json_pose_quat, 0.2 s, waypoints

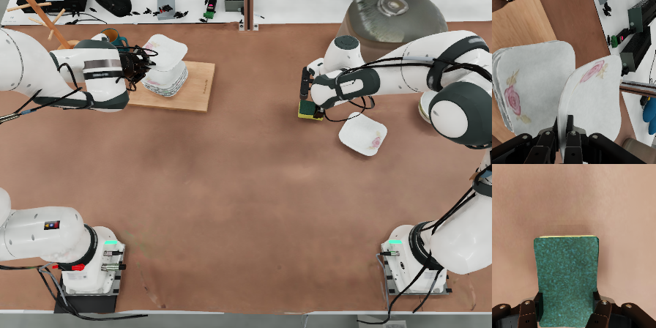R 519 -260 28, -3 4 -100, 99 -16 -3, 54. L 612 353 189, 58 -44 -68, 55 -40 73, 10. Camera -92 7 1032, 36 1 -93, 0 -100 -1
{"right": {"position": [0.519, -0.260, 0.028], "rotation": [0.022, -0.763, -0.646, -0.002], "gripper": 0.054}, "left": {"position": [0.612, 0.353, 0.189], "rotation": [0.359, 0.818, 0.415, 0.174], "gripper": 0.010}}

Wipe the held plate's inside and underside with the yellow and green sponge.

{"right": {"position": [0.522, -0.262, 0.021], "rotation": [0.000, -0.763, -0.647, 0.003], "gripper": 0.088}, "left": {"position": [0.624, 0.367, 0.154], "rotation": [0.353, 0.806, 0.440, 0.180], "gripper": 0.000}}
